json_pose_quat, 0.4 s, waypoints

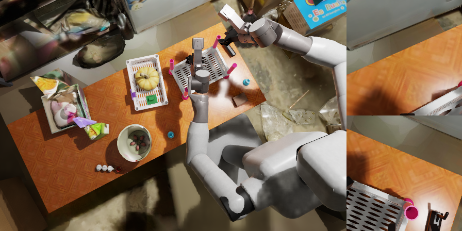R 578 -100 214, 44 17 -88, 37 -93 0, 39. L 600 33 102, 64 -30 -71, -42 -91 0, 0. Camera 280 312 1258, 8 -4 -100, -46 -89 0
{"right": {"position": [0.578, -0.100, 0.214], "rotation": [0.046, -0.953, -0.182, -0.240], "gripper": 0.039}, "left": {"position": [0.600, 0.033, 0.102], "rotation": [0.082, 0.902, -0.201, 0.373], "gripper": 0.000}}

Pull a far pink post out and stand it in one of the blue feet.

{"right": {"position": [0.592, -0.094, 0.180], "rotation": [0.054, -0.947, -0.208, -0.237], "gripper": 0.038}, "left": {"position": [0.599, 0.034, 0.099], "rotation": [0.082, 0.903, -0.200, 0.371]}}
